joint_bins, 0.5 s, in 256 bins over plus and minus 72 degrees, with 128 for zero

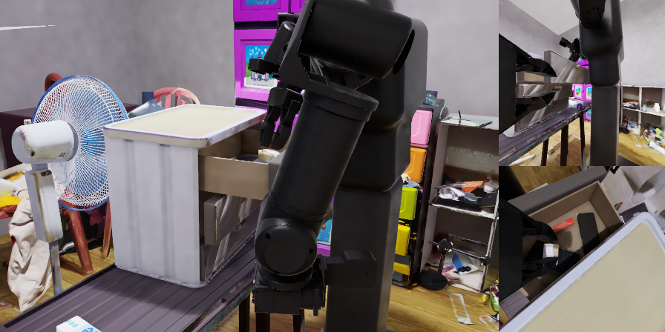R joints -101 -17 93 -132 -155 31 -65, 198 106 291, 13 35 -93, 88 -47 -5, 41. L joints 111 59 41 -104 -88 -18 88, 20 348 216, 43 -90 0, 0 0 -100, 34. Camera -286 998 540, 50 -82 -29, -85 -52 0

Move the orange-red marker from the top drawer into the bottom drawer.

139 137 116 156 154 171 178 84 128 128 128 128 128 128 128 92
